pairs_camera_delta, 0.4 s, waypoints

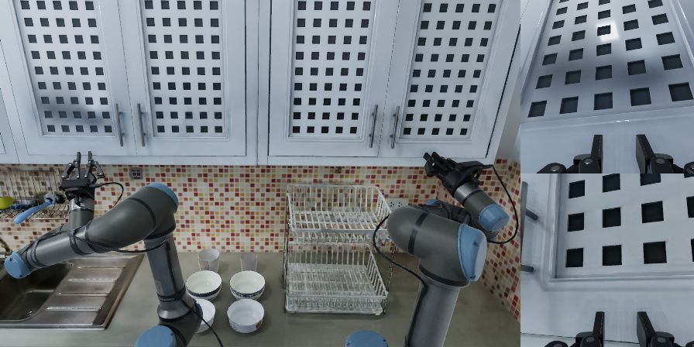R 604 -61 1262, -27 -66 70, 96 -10 26, 31. L -618 -63 1254, -15 -90 41, 98 -7 21, 31. Camera 1057, 0 -93 -37

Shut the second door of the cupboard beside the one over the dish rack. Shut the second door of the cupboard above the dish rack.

R: position x=-1 y=+4 z=-11 grip=+1 | L: position x=+0 y=+4 z=-10 rotation rx=+0.0 ry=+0.1 rz=+0.0 grip=-1
